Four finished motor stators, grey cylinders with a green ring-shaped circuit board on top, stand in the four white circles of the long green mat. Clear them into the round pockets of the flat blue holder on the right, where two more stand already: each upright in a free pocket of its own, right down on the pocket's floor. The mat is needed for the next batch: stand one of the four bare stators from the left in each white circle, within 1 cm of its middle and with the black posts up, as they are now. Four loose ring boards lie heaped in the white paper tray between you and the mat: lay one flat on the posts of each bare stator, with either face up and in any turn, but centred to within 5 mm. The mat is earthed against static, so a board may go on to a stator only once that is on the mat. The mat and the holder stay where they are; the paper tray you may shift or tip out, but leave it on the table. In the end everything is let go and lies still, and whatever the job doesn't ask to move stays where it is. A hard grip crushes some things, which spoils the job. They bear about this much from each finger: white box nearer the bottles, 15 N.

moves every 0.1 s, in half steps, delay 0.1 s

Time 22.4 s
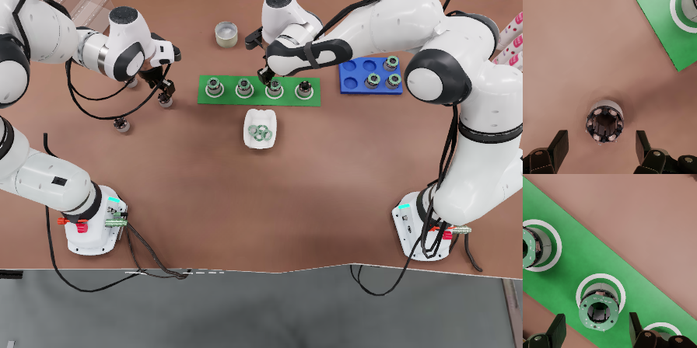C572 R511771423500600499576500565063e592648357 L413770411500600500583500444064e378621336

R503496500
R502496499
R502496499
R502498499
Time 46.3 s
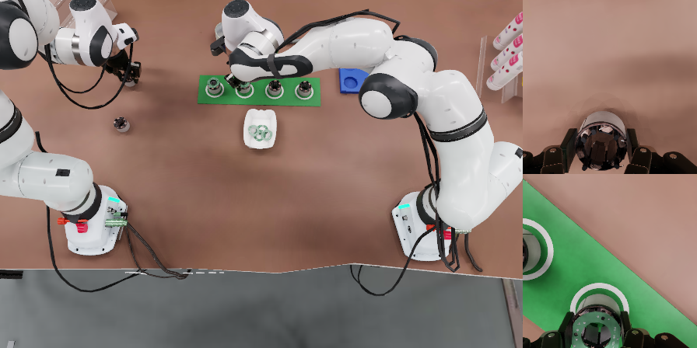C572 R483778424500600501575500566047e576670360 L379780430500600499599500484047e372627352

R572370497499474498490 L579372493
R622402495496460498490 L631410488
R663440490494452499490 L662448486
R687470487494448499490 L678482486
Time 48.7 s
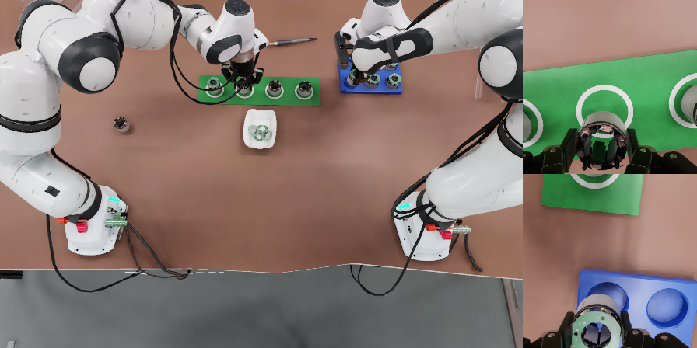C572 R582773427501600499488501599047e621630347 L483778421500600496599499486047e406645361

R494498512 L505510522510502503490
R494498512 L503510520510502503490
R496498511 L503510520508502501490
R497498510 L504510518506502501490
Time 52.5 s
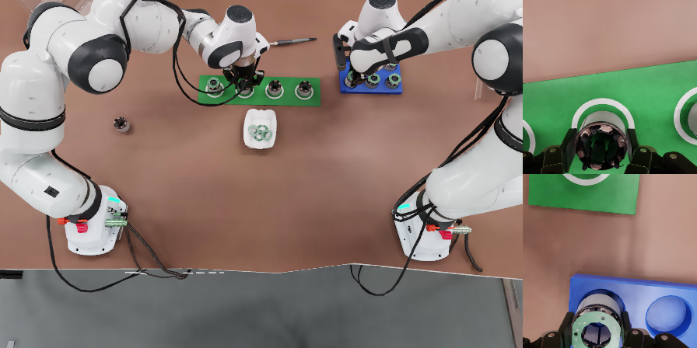C572 R582778429500600498489502599047e620633352 L484783423500600500599500485047e408648362

R499506508
R499506506
R500504503
hold
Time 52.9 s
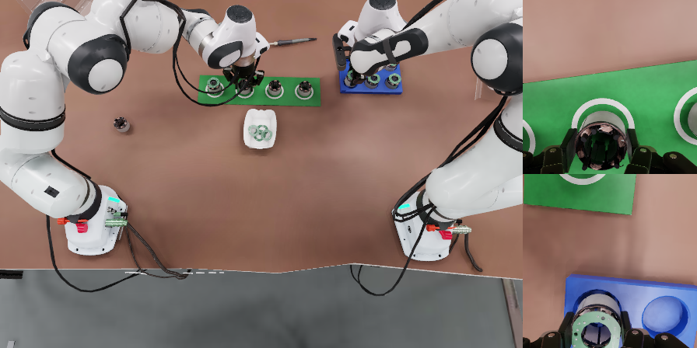C572 R581778430500600499489501599047e620633352 L484783423500600500599500485047e408648362

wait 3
R500504500
R502508499
R502512499
R500516497
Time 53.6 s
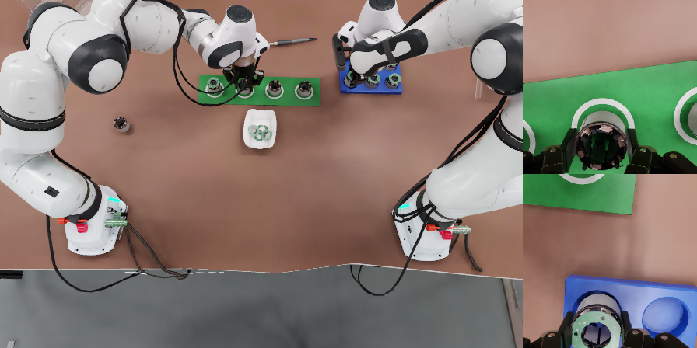C572 R581779430500600499489501599047e620633353 L484783423500600500599500485047e408648362

R500516497
R502514496
R502510496
R502504496
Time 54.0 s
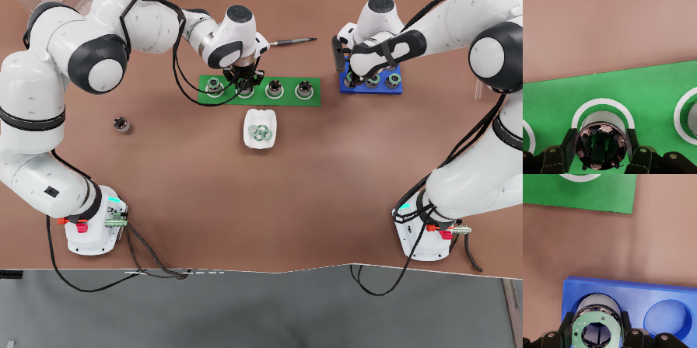C572 R581781430500600500489500599047e620634354 L484783423500600500599500485047e408648362

R502502496
R502500496
R502500496
R502500496
R502500496
R502500496
R502500496
R502500496
R502500496
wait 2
R500498497500500500517 L500500500500500500518
R500498497500500500517 L500498500500500500518
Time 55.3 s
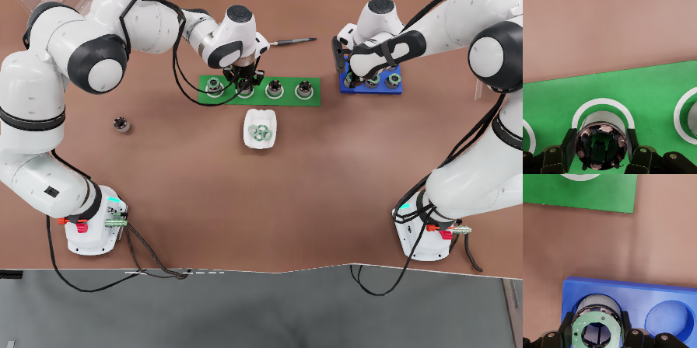C572 R581781430500600500489500599047e620634354 L484783423500600500599500485047e408648362

R500498497500500500517 L500498500500500500518
R500498497500500500513 L500498500500500500513
R500482497 L499488498
R500466497 L498476497
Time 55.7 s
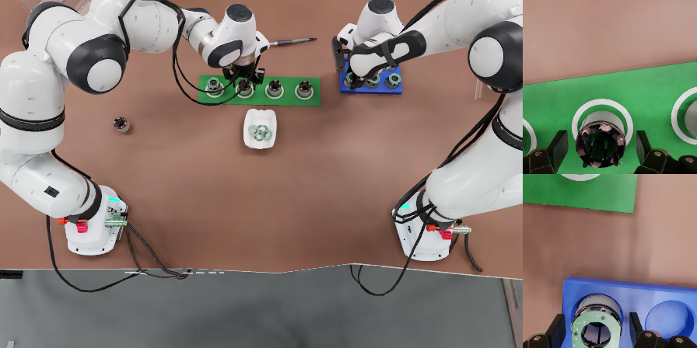C572 R581781430500600500489500599064e620634354 L484782424500600500599500485064e407648362

R496430498 L495446497
R491398495 L492418493
R443392489500508503500 L461402480498496501500
R396396485498516507500 L429396465497494500500
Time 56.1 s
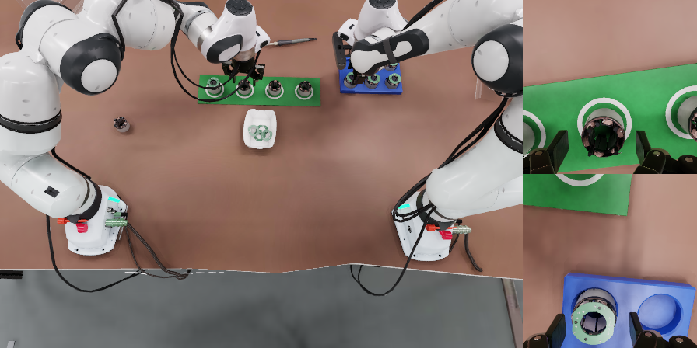C572 R581774431501600501489499599064e620632350 L484775425500600502599501485064e405644359

R353430482497526510500 L385428446494490499500
R324462481497532512500 L353458431493486498500
R312488486497536515500 L335486421493484498500
R310502490495538517500 L335498421495486497500
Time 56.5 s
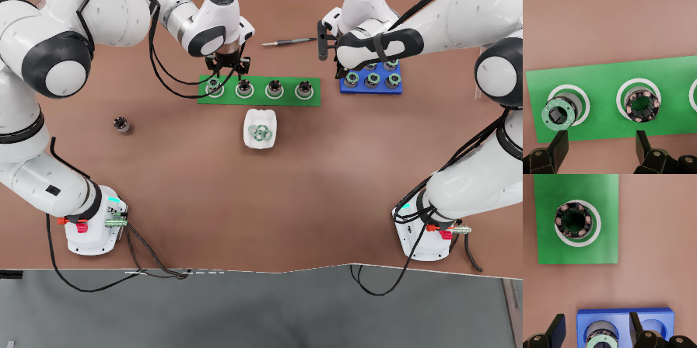C572 R562763429498600505501495600064e616629345 L468763420497600502600503491064e396633350

R309512498494538515500 L339502423495486494500
R307516505494538515500 L345498427497488492500
R308516509494538515500 L346494431499488493500
R311516513496538514500 L347492436501488494500
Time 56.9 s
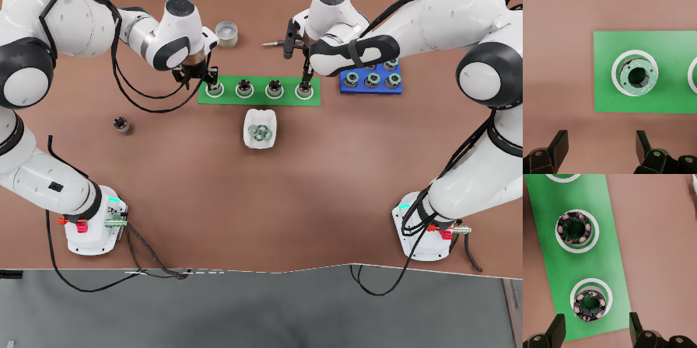C572 R534761425492599507521494598064e608633348 L443764410497600499600503500064e386624339

R315516514497538512500 L348490437502488493500
R316516516497536510500 L349488439502488493500
R316516516499536508500 L349488441502488493500
R314516517499536508500 L347488443502488493500
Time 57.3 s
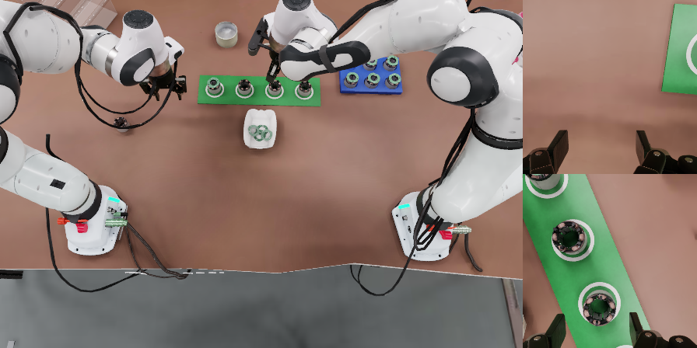C572 R507761423486599510540496592064e597641352 L419765400496600499600504508064e377619326

R313516519499536508500 L351486445504488492500
R314518520499536508500 L354486448504488492500
R325520521499534508500 L369492454505490493500
R338524524501532507500 L381496459505490493500
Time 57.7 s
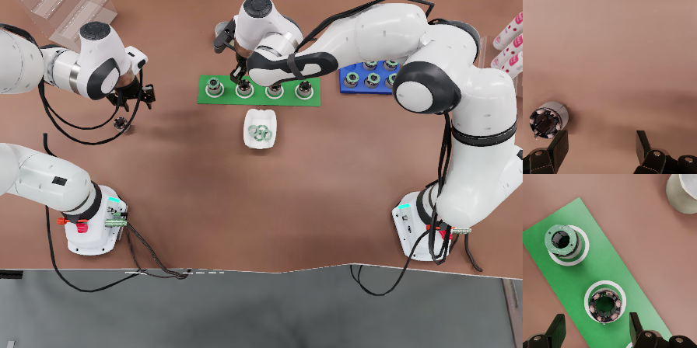C572 R480761422483598514556498583064e584652354 L395765391497600497599503516064e369617313

R367538526499524506500 L408510474506496495500
R392550527500516503500 L426522484506500495500
R426554529498510501500 L451526496506502498500
R451554529500506500500 L465528505504504499500
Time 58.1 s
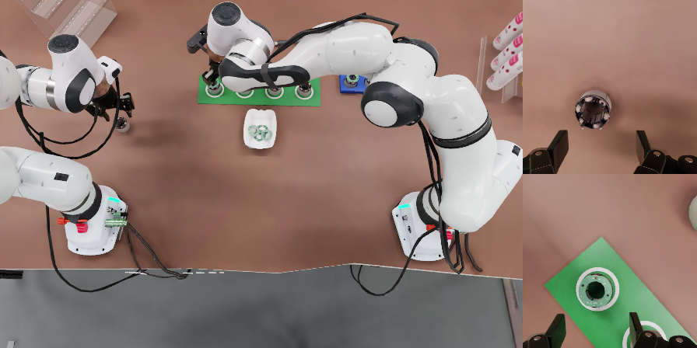C572 R461764421482597516565500576064e572666354 L381767384500600498598501522064e365617304

R473540527 L478520507503506500500
R485526522 L485516507500506500500
R492512519 L487514506498506501500
R497506515 L488512504498506501500
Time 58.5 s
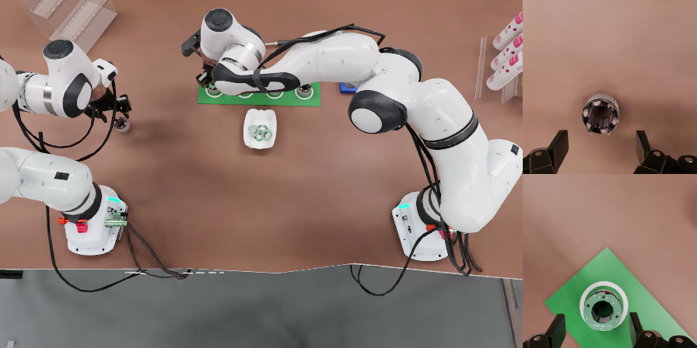C572 R456769423481597517566500575064e568674354 L379769384500600501598500522064e365617305

R498506514 L488512504498506501500
R499510511 L488512504
R496510511 L491512505
R493506511 L493508508
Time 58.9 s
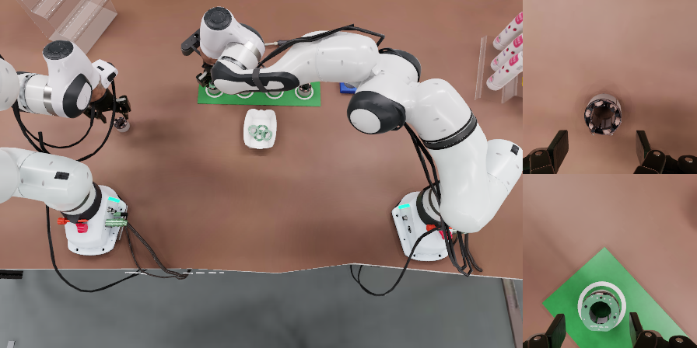C572 R457770423482597516567499574064e568675355 L378770384500600500598500520064e366617306

R493500508 L497502510
R495496504 L502496512
R497494500 L503492513
R500494497 L504490512
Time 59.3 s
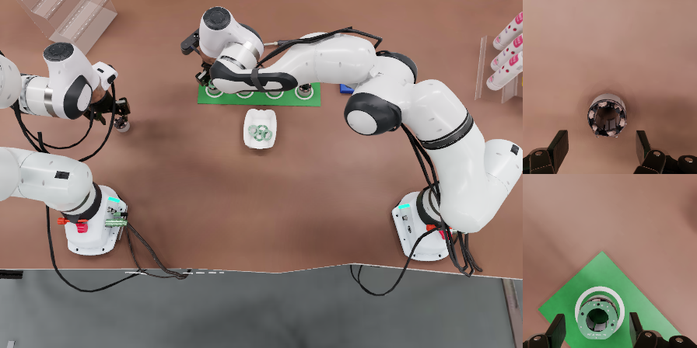C572 R456771425482597517567500574064e567678355 L377771383499600499598501519064e366617309

R502498496 L503492510
R503500498 L504494505
R503500498 L502496499
R503500498 L500498497
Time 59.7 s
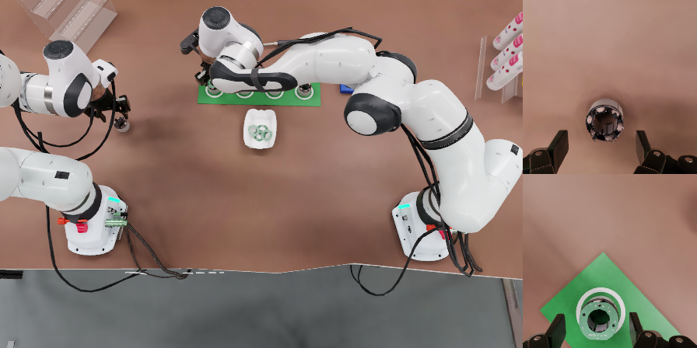C572 R456770425482597517567500574064e567678355 L377770385499600500598500519064e366617309

R503500498 L499498496
R503500498 L499498496
R503500498 L499498496
R503500498 L500498497
R503500498
R503500498
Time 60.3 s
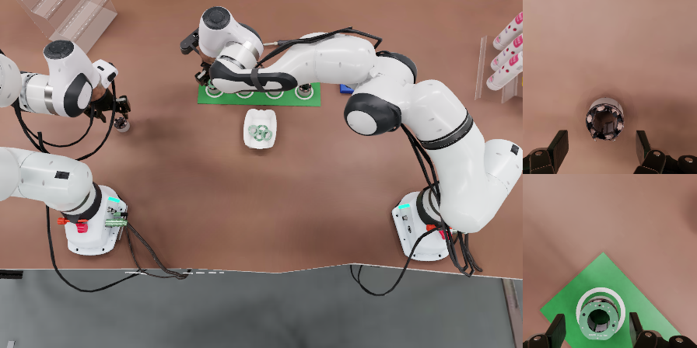C572 R456770425482597517567500574064e567678355 L377771385499600500598501519064e366617309

R503500498
R503516498 L500510503
R502532499 L499524506
R502546499 L499546506
R498556501 L499566506
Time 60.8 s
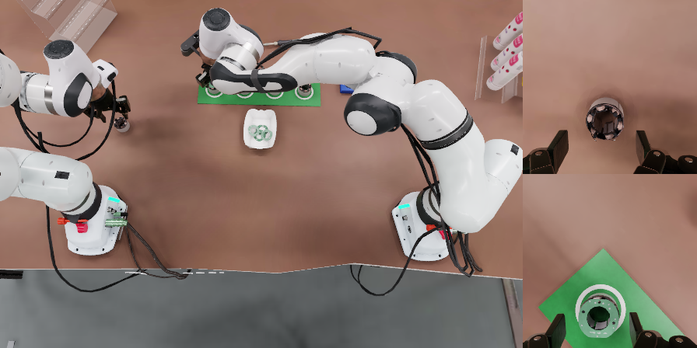C572 R457772424483597516567499574064e567678355 L377771385499600500598501519064e366617310

R494552505 L500574503
R492546509 L499576498
R490530510 L499564498
R490514513 L500552503
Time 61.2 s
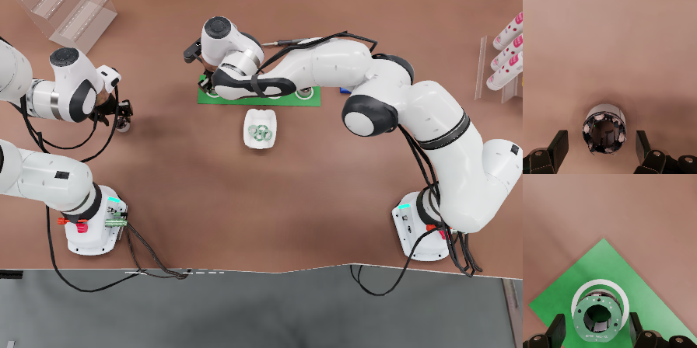C572 R457779423484598515566500575064e567681355 L377778385499600500598501519064e368617320

R490504513 L502534506
R490500513 L503522508
R490502513 L502516506
R490502513 L502512506
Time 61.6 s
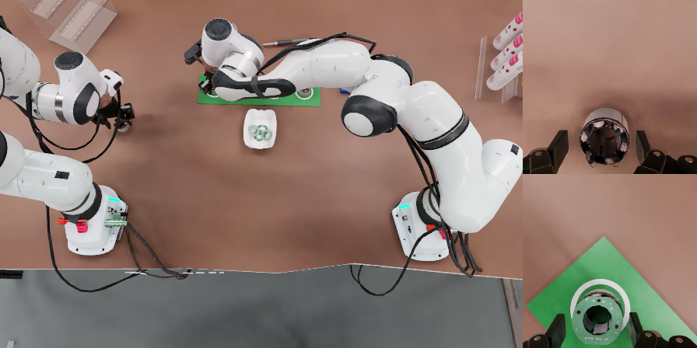C572 R457780423484597515566500575064e566682356 L377782385499600499598501519064e369618327

R492502512 L502512503
R495504509 L501512502
R495504507 L502510499
R495504504 L502506499
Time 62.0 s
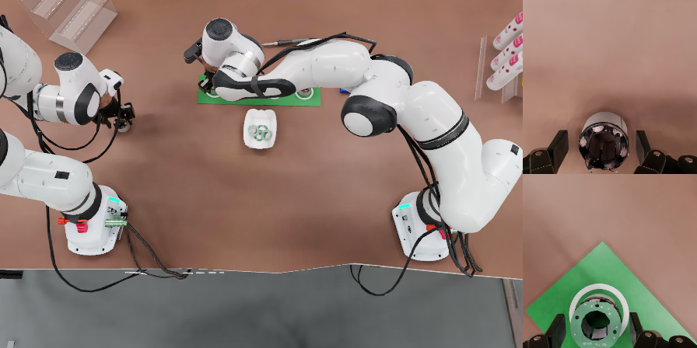C572 R457780424482597516567500575064e566682356 L377783385499600500598501519064e370619329

R495502504 L503502500
R497500502
hold
hold
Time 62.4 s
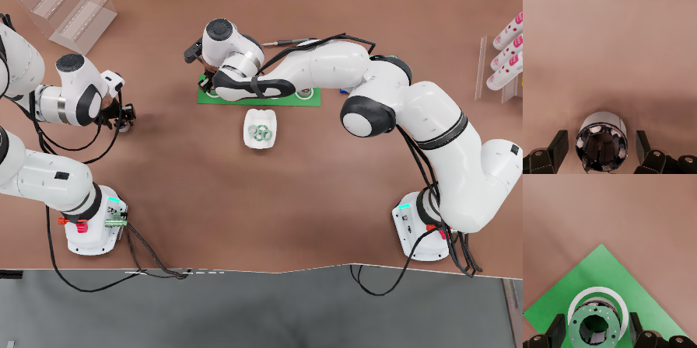C572 R456781424482597516567500574064e566683356 L377784385499600500598501519064e370619331

hold
hold
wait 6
R502498499499500498460 L499498498500500500460
R502498499499500498460 L499498498500500500460
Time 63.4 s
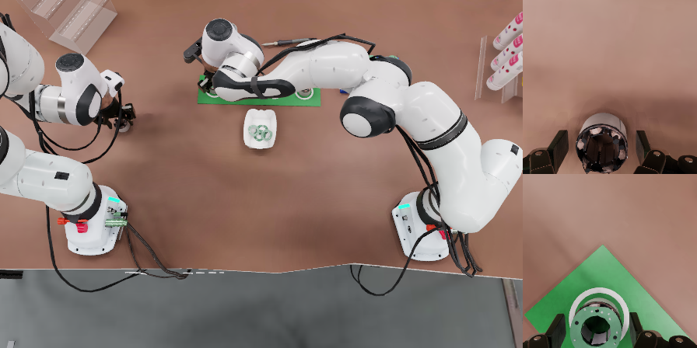C572 R456781424482597516567500575064e566683356 L377784386499600500598501519064e370619331

R502498499499500498460 L499498498500500500460
R500498500500500500460 L499498498500500500460
R500498500500500500460 L499498498500500500460
R500498500500500500460 L499496498500500500460
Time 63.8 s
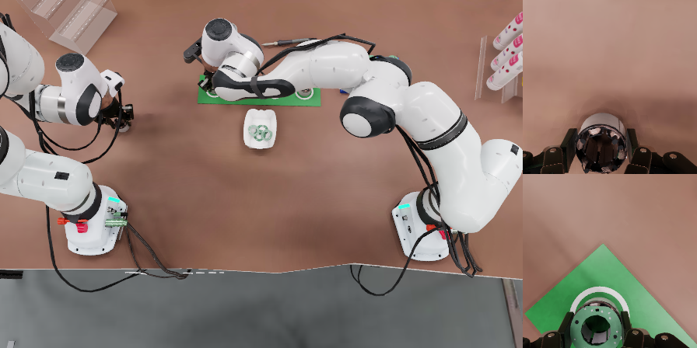C572 R456781424482597516567500575047e566683356 L377784386499600500598501519047e370619330

R500480500 L499484498500500500460
R500464500 L499472498
R501424502 L500444500
R503386500 L500418503
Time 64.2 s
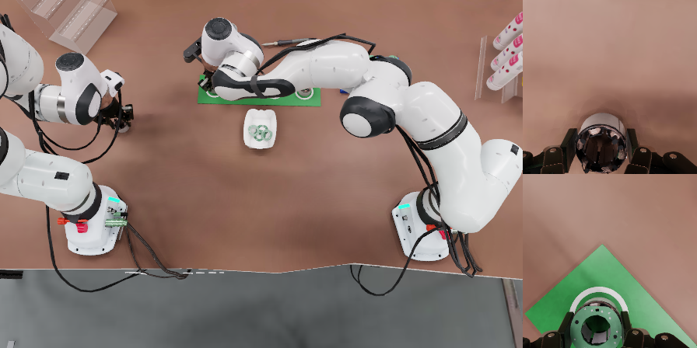C572 R456780425482597516567500574047e566682356 L377783385499600499598501519047e369619328

R549374504498492501490 L512388511
R596376508497482500490 L522366518
R652414512496470498490 L561390535506500501490
R694452509494462499490 L598420552507498502490
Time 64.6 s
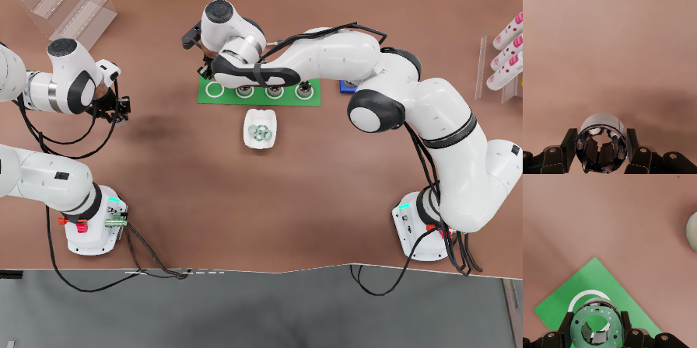C572 R460765429482597518564498577047e571673356 L379770386500600498598500518047e367617312

R712478503493458501490 L628460564
R717490493491458502490 L644490569
R714490483492458503490 L648506574496496501490
R706484482494458505490 L649516578493496501490
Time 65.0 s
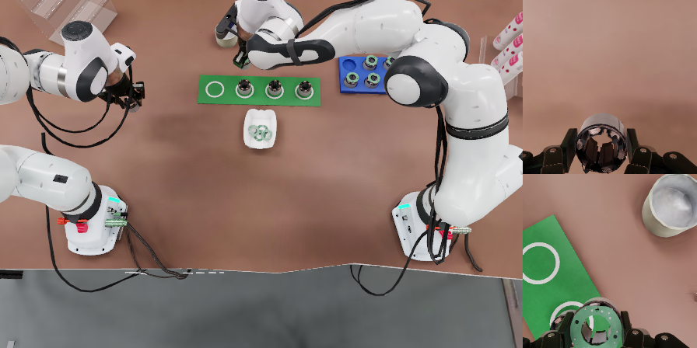C572 R487762437481597513547497588047e587656361 L396760394500600503599499517047e368617307

R701482483497458505490 L650520583493494501490
R700480484498458504490 L651522584493494501490
R697480487498458504490 L653522583494494502490
R693480489498458504490 L652520581494494502490
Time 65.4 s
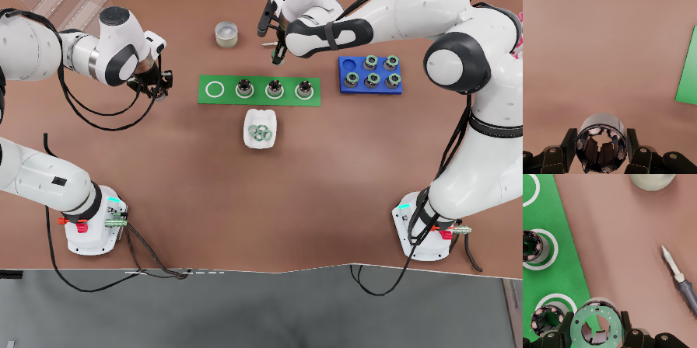C572 R517762442479598507527499596047e604645362 L417760403501600502598499517047e374618322

R690482492499458506490 L650518583495496504490
R689482493499460506490 L647518585498496504490
R687484491501464504490 L644522585498496504490
R686484490500468503490 L640528583498496504490
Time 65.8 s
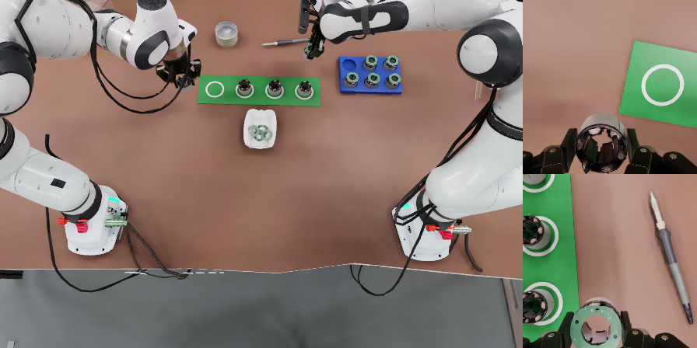C572 R545762447477597501505500600047e618640361 L438760413502600501598498517047e382622336

R677486487500480503490 L613554568498496504490
R664488487498488501490 L589578557498496504490
R625510480 L554592539498494504490
R590532475 L530594528499494506490
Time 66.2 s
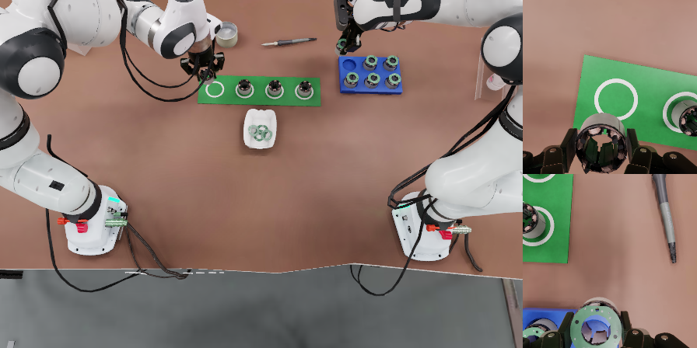C572 R573763452477597499494500600047e628637359 L454765421501600499599499517047e389628348

R546544468 L516580523502494503490
R516550469 L512566521504496502490
R499546476 L511550520504496502490
R495540481 L511540517504496502490
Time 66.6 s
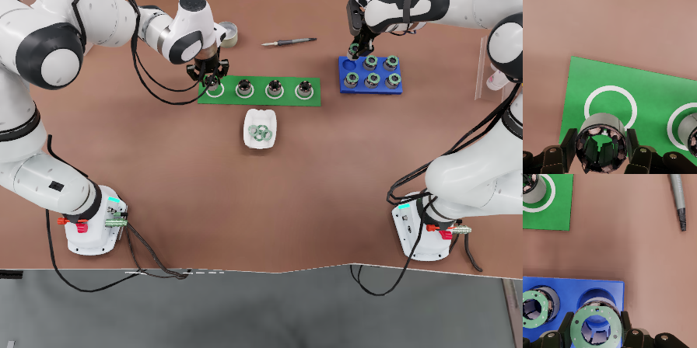C572 R582768450478597497494501600047e631638360 L455775422500600498598500518047e393634355

R497526487 L512530516506496501490
R498514488 L512522516506496501490
R501504489 L511520514506496501490
R501500489 L511518514504496502490
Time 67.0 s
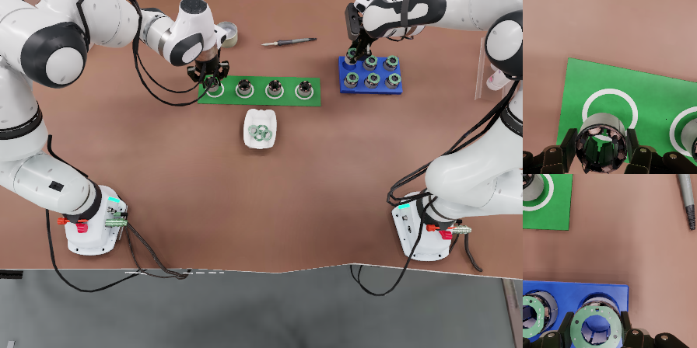C572 R581773449477597497494502600047e632639362 L455777422501600498598500518047e394635356

R501498489 L511518514504496502490
R503498488 L510518513504496502490
R503498488 L510518513
R504494489 L509514508
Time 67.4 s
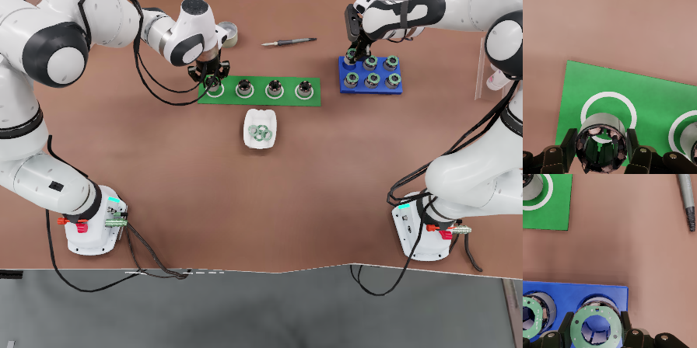C572 R581773449476597498493500600047e632639362 L456778423500600499598500518047e394636357

R504490492 L504508505
R502488493
R502490496 L498496501
R500494497 L497494500
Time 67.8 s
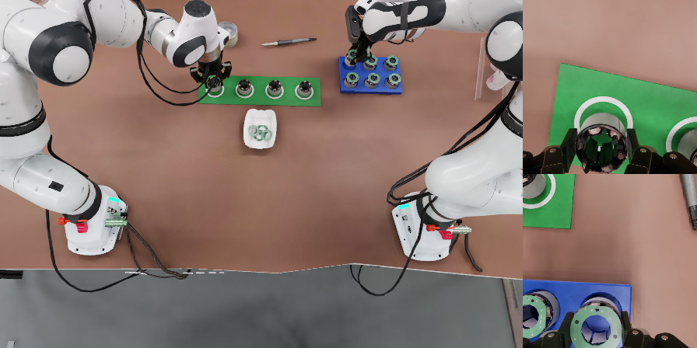C572 R581773448476597498493500600047e632639361 L457780424500600499598500519047e395637358

L498494497
L498496497
L498496497
L498496497
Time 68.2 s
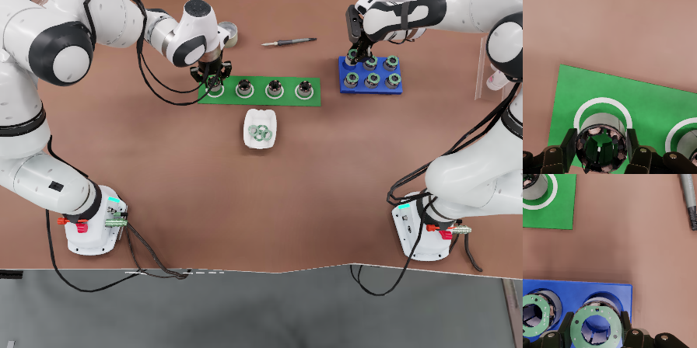C572 R582772448476597499494500600047e631638360 L457780424500600499598500519047e395637358

L498496497
L498496497
L498496497
L498496497
L498496497
L496496495
L496498495
L496500495
L495500494
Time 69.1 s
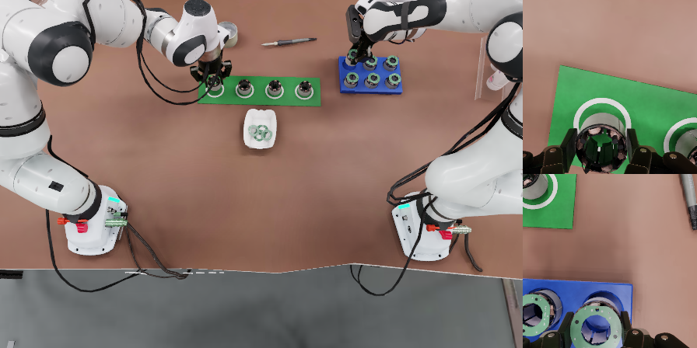C572 R582772448476597499494500600047e631638360 L457779425500600500598500519047e395637358

L496500495
L498500497
hold
hold
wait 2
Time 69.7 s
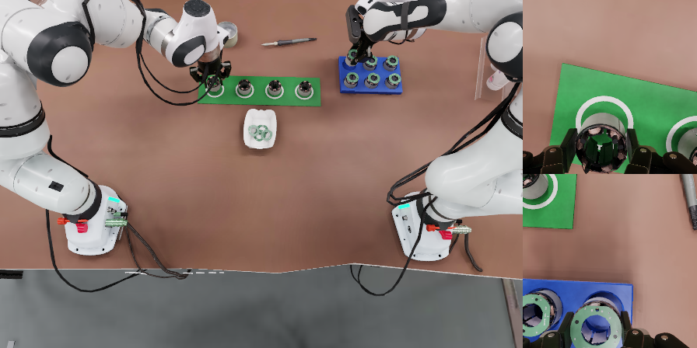C572 R582772448476597499494500600047e631638360 L456779424500600499598500519047e395637358

hold
R498498504
R498498507 L501508502
R497500510 L502514503
R497502510 L502520503
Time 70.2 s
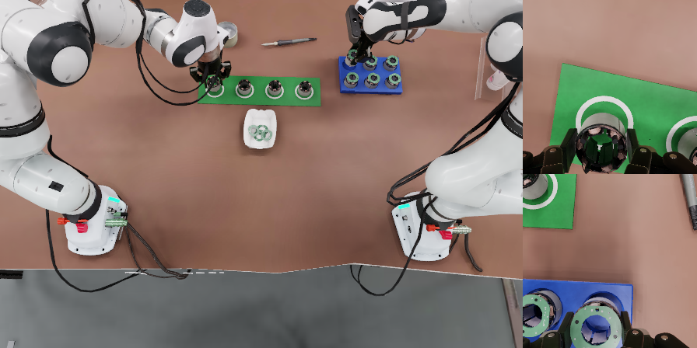C572 R582772448476597498494500600047e631638360 L456779424500600499598500519047e395637358

R498506507 L502524503
R500508503 L504526505
R501510502 L504526505
R501512502 L506524508
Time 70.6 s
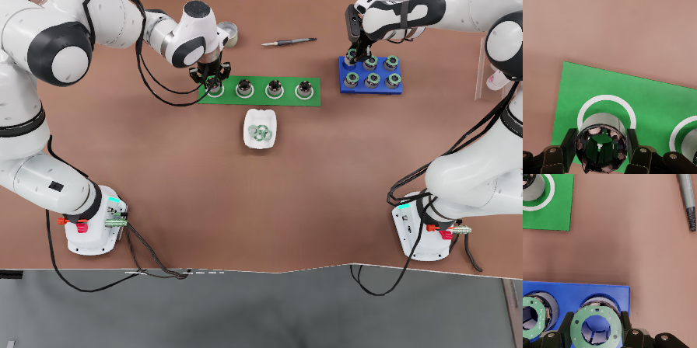C572 R581773449476597498494500600047e631639361 L456780423499600499598501519047e395637358

R502512503 L506522508
R502512503 L507520509
R504512505 L507518509
R504512505 L509516511
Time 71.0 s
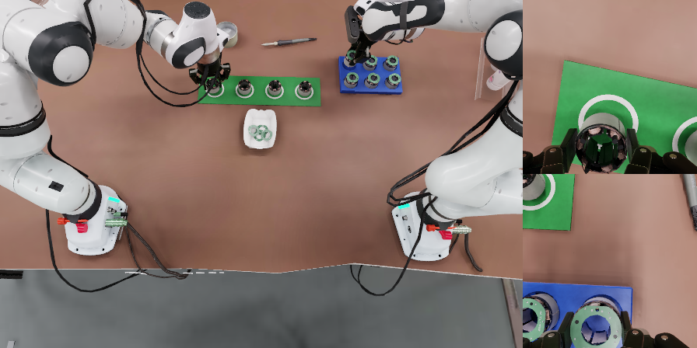C572 R581774448476597497494501600047e632640362 L455781423499600499598501519047e395637358

R505512506 L509516511
R503512508 L510516510
R503512508 L509512508
R503512508 L508508507
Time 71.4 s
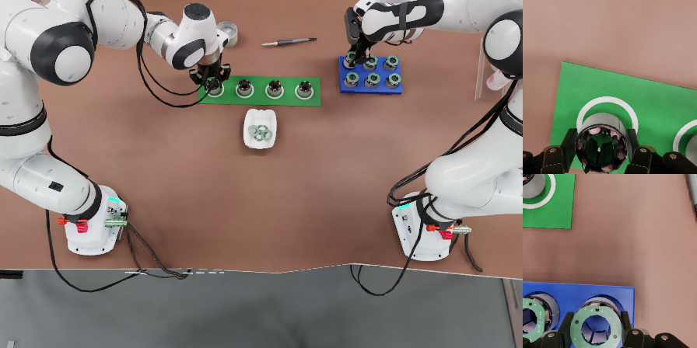C572 R581776448475597496494502600047e632640363 L456782423499600499598501519047e395638359

R503512508 L506502508
R505512509 L505498506
R505512509 L501498504
R505510509
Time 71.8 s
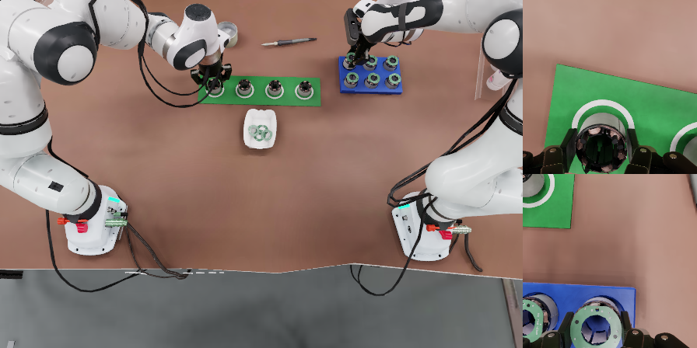C572 R581777448475597496494502600047e632641363 L457783424500600500598500519047e396639360

R505508509
R503508508
R503508508
R503508508
R503508508
R503508508
R503508508
R503508508
R503508508
R503508508
R503508508
R503508508
R505506509
R505502509
R505500509
R506498508
R506494508
R506492508
R506494508
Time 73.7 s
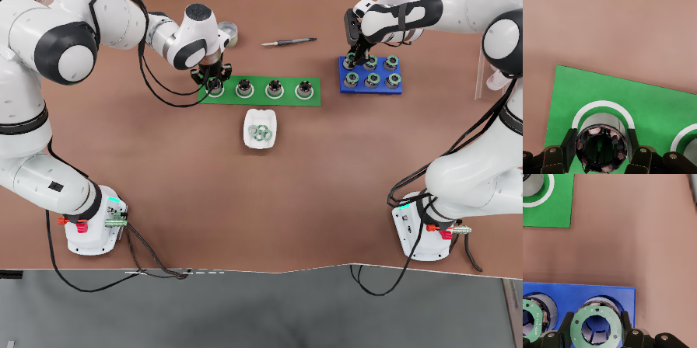C572 R581777448475597497494502600047e632641363 L456783424500600499598500519047e396639360

R507498505
R507502502
R507504499
R504508499
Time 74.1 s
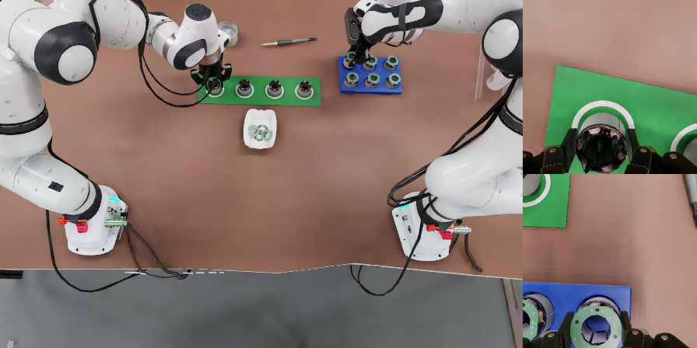C572 R581777449475597498494501600047e632641363 L456783424500600499598500519047e396639360

R504510499
R504508499
R504506499
R504506499
R504506499
R504506499
R504506499
R504506499
R504506499
R504506499
R504506499
R504506499
R504506499
R504506499
R504502499
R504498499
R504492499
R506488498
R506484498
R505480496
R505476496
R505470496
R505470496
R505472496
R505472496
R505472496
R505472496
R505472496
